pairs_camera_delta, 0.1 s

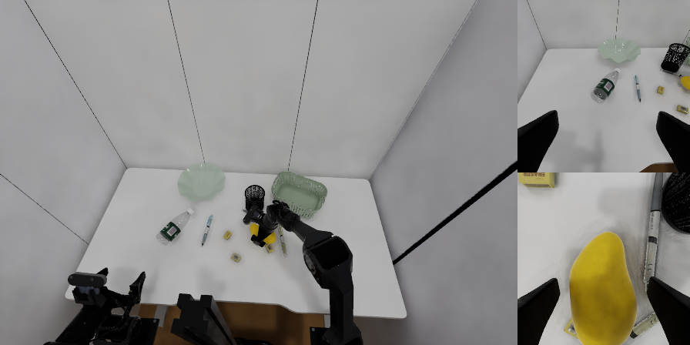R 13 237 1000, -24 49 84, 49 -68 54, 93. L -368 278 682, 8 -37 92, 100 8 -5, 100. Camera 965, 2 -63 -78

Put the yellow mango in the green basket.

R: position x=+3 y=+4 z=+2 rotation rx=-0.4 ry=+0.2 rz=-0.2 grip=-1
